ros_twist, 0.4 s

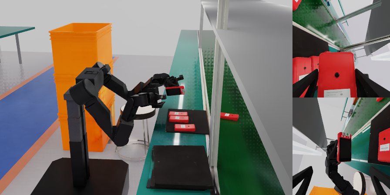R 557 -48 184, 64 77 -3, 16 -18 -97, 100. L 659 103 165, 56 -81 -16, -23 -33 92, 60. Base. Camera 585 -1813 803, -7 94 -34, 100 7 0

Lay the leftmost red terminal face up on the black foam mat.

right_twist: {linear: {x: -0.007, y: 0.038, z: 0.018}, angular: {x: 0.34, y: 0.05, z: 0.08}}
right_gripper: {position: 0.099}
left_twist: {linear: {x: -0.002, y: -0.056, z: 0.036}, angular: {x: -0.39, y: 0.16, z: 0.09}}
left_gripper: {position: 0.020}
cmd_vel: {linear: {x: 0.000, y: 0.000}, angular: {z: 0.000}}
